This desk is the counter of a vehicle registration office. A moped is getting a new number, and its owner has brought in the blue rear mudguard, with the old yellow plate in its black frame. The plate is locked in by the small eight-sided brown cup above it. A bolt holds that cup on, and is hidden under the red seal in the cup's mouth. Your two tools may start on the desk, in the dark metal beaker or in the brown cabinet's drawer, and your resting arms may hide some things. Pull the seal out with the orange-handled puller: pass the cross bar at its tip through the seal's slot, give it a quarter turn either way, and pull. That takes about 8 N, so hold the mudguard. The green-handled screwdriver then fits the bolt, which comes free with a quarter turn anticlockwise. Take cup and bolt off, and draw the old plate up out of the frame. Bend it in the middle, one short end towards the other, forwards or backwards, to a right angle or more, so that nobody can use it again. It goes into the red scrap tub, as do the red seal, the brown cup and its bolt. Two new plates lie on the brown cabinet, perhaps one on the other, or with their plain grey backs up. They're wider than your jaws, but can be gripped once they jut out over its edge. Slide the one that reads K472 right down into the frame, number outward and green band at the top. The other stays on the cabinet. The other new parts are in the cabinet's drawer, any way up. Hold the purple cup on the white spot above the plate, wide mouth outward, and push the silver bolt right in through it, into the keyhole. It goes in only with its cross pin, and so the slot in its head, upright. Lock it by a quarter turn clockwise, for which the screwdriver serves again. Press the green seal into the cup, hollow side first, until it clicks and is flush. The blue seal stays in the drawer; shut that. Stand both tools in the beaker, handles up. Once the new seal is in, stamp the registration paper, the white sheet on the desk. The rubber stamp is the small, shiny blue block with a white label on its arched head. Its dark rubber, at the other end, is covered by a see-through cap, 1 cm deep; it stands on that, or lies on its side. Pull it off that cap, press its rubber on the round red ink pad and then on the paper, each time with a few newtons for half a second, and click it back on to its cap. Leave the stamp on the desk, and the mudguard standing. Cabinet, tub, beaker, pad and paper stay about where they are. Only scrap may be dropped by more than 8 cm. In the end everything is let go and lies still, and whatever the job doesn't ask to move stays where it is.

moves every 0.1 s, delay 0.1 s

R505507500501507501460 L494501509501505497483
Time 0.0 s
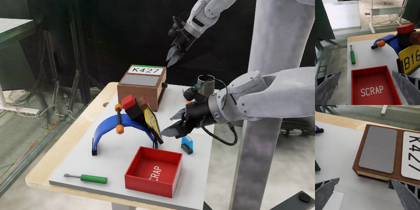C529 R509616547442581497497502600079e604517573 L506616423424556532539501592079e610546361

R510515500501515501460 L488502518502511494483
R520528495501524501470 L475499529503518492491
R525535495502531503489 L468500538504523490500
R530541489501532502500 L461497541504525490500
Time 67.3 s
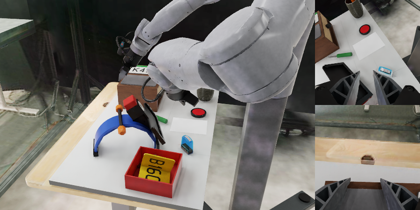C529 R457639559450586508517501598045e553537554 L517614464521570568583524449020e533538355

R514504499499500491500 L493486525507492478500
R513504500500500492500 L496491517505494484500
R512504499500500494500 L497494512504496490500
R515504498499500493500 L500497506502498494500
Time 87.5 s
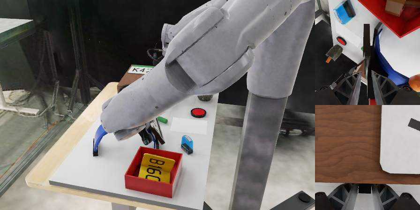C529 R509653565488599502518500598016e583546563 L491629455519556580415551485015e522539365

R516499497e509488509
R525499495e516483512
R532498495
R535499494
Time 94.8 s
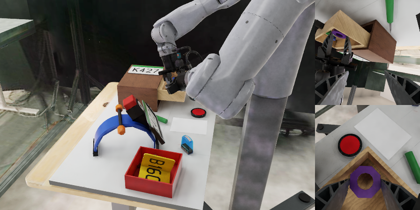C529 R522642542524591466416502446042e570543561 L511622514458544579421526444055e532565389

R487470495502523490490 L486505520
R482483491504534484490 L492498508
R479491486504538482490 L495497502
R478492483503539482490 L495496502
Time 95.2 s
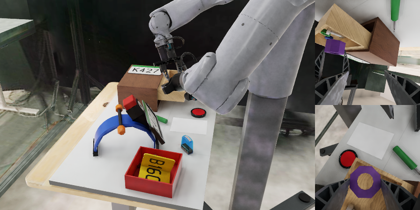C529 R517634539527587459404523488042e567540561 L508625518458544579422526444055e532567395

R479492484503539482490e480497492 L495496502
R479492485503539481490e483495493 L496496502
R479492489505539481490 L496496502
R479492486504539481490 L496496502
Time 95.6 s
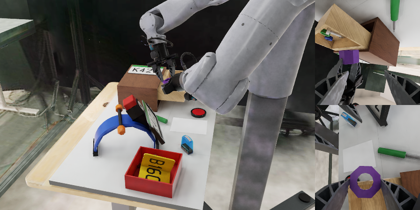C529 R509631533523583449424548544042e561541558 L508625518458544579422526444055e532567395

R482493487503534484490 L496496502
R485495488502529486490 L496496502
R490496491501520490490 L497497501
R493497493500514494490e499496502 L498498501
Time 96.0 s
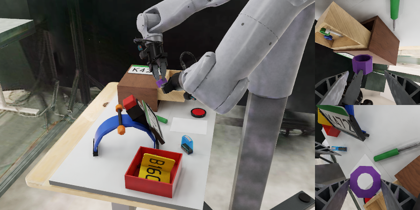C529 R502629529517581444461558572042e560541557 L507624518457544579421526444055e531567395

R496498496500507497490e499494503
R500499502
R499498501
hold
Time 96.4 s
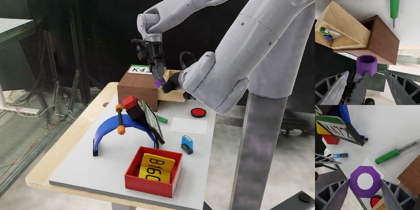C529 R502628527516581443467559574042e560540557 L507624519457543579422526444055e531567395

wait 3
L498503504501500500500
L495506509
L492510514501499500500
L490511517
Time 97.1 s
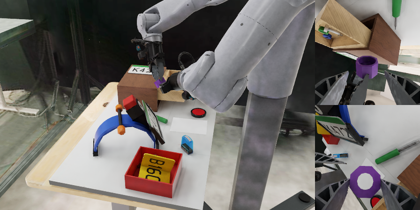C529 R501628527516581443467559574042e560540557 L505625522457542580422526444055e531567399

L492510515
L493508512
L494505509
L495503506
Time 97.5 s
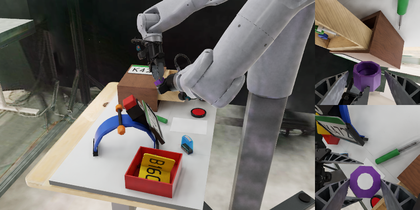C529 R501628527516581443467559574042e560540557 L503629527457542580422526444055e532568405

L497502503501500500460
L499501501501500500460
L499501499500500500460
L500501499500500500460
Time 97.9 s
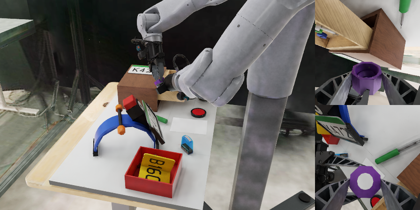C529 R502628528516581443467559574042e560540557 L502629528457542580422527444042e532569406

L500501499500499500460
hold
hold
hold
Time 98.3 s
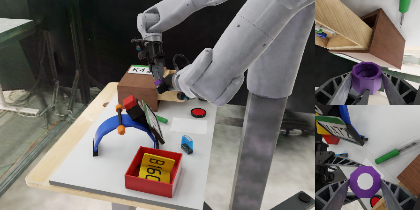C529 R501628528516581443467559574042e560540557 L502629528457542580422527444042e532569406

hold
R500500500500500500518
R500500499500500500518
R499494504500500500515
R498489509
R498484518501502501474
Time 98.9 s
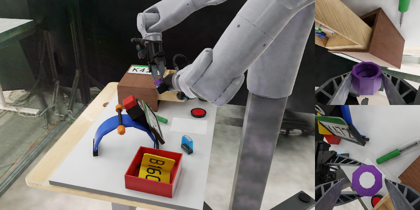C529 R501626528516580442467559573058e561539559 L502629528456542580422527443042e532569406

R500481524502503502474
R513497531506509504485e528484521 L500500496505499493490
R524513535509514505500e546488524 L498500492509497486490
R538524540511516504500 L494500482515492476490
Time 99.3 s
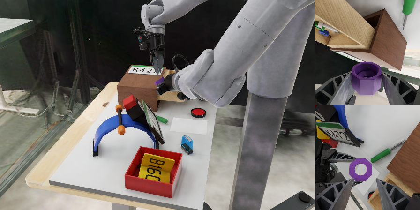C529 R504624539505585447472552581033e570534564 L502629527459541582426538444042e534569403

R539525538510517505500 L494498478521490468490
R541526537510517504500 L494499471522490466490
R542526537510517504500 L494499469521490466490
R538523533509515504500 L496499468518493470490
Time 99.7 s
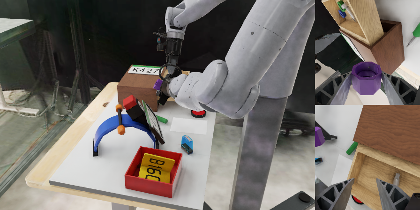C529 R516634553484591461490538592033e589531570 L500628517466532588464583457042e539571393

R535521529508513502500 L498498467515495475490
R524515520506509501500 L496496461514495475490
R517510514504506501500 L494493456516494472490
R509505507502503501500 L490492449517493470490
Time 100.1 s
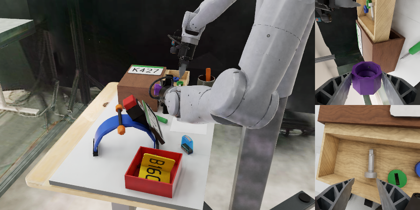C529 R526640562476593472502530595033e598528571 L499625502470522593504597478042e545570381

R505502503 L489493445518493469490
L489494452515494474490
L490497461511495480490
L493497474508497486490
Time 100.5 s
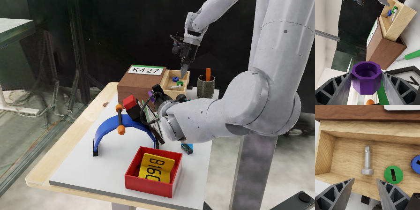C529 R527640563476593472503529596033e599527572 L495622484469512594542591502042e549566371

L495499482505498491490
L498499491503499495490
L500500497
L500499499
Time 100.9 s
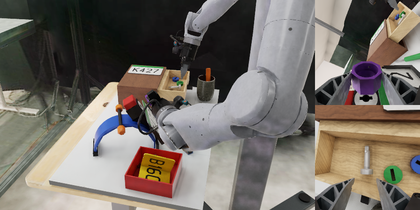C529 R527640563476593473503529596033e599527572 L494622479468511594550586507042e550565368

hold
hold
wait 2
R500505499
R499509498500499500500
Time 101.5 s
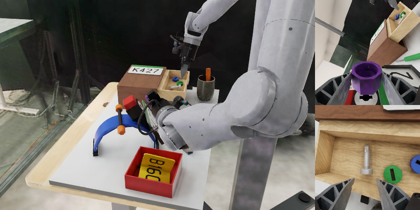C529 R527641563475593473503529596033e598528571 L494622479468511594550586507042e550565368

R498516495
R496519493
R496518492
R496516493
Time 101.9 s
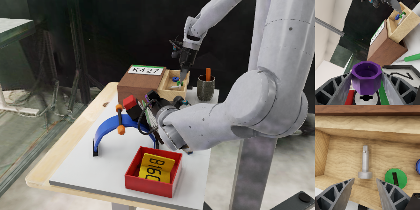C529 R526647561476593472502529596033e596532570 L494622479468511594550586507042e550565368

R497512496
R498509497
R499505498500499500467
R499502498500499500467
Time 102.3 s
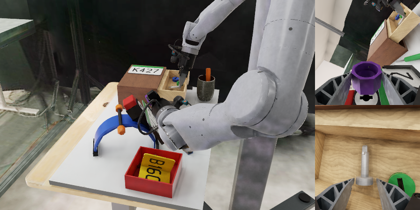C529 R525651560476593472502529596025e595534569 L494622479468511594550586507042e550565368

R499500499500500500475
R499500499500500500475
R499500499500500500475
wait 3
R500489499
R500477499
R497464495500499499490
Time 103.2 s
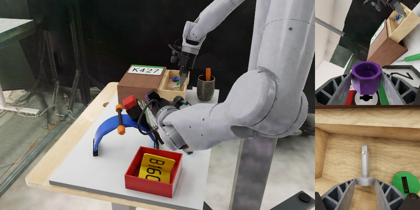C529 R525647559477593472502529596025e595532570 L494622479468511594550586507042e550565368

R495458489500499498490
R489466470501498497490
R487477457501497494490
R484482445499496493490
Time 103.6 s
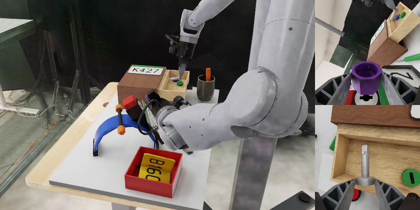C529 R524636551483595473503528596025e597527571 L494622479468511594550586507042e550565368

R481482444500496494490
R482482442500495494490 L495503499501499501490
R482482441499495494490 L491505498
R481483442499496494490 L488508498
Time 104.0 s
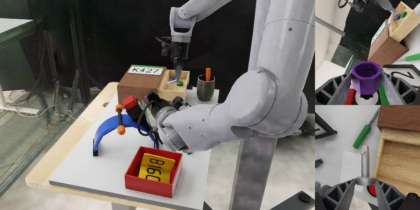C529 R519629527498596474502526596025e587534569 L493623478468510594550586508042e550565369

R481483442499496494490e457509490 L485505498501499501490
R483483442499495494490e451503488 L489501499
R481481446501495495490 L494500501
R479481445501496495490 L496498502
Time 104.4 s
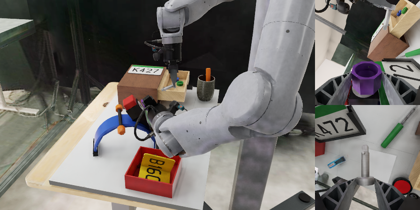C529 R514622505509596474501526596025e571538563 L490625477467509594550586510042e549566371

R482483444500495494490 L497498501
R484485450500496495490 L497498501
R485487457500497495490e457490475 L497498501
R489491469500497496490e466486482 L497498501
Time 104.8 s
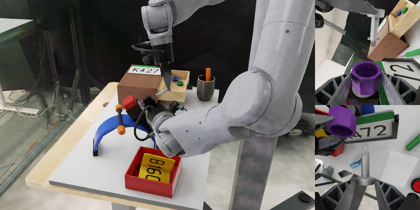C529 R510617485521594474500527596025e555539554 L490625477467509594550586510042e549566371

R490493481 L497498501
R494496491 L497498501
R498498497 L498498501
hold
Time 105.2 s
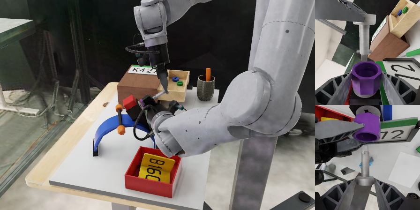C529 R507615480522594475498526596025e548537550 L490625477467509594549586510042e549566371

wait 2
R494503499499501498490 L498500500
R490505499498501497490 L496501500
R485508498498501498490 L495502500499499501490
R481510496498502498490 L495502500
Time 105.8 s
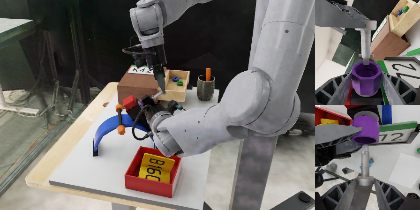C529 R504617480524593473499528596025e545537547 L489625477466509594549587509042e548566372

R482511495e486498485 L496501500499499501490
R484510495e486497485 L497501500
R486507499
R489504498
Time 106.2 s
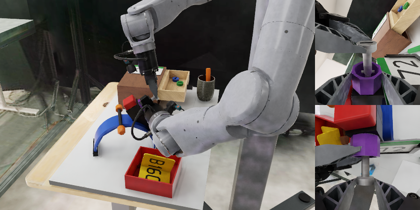C529 R497621479525593472501529596025e541537543 L488625478465509593548587509042e548566372

R494503498
R496502499
R497502499
R497502499e494493496
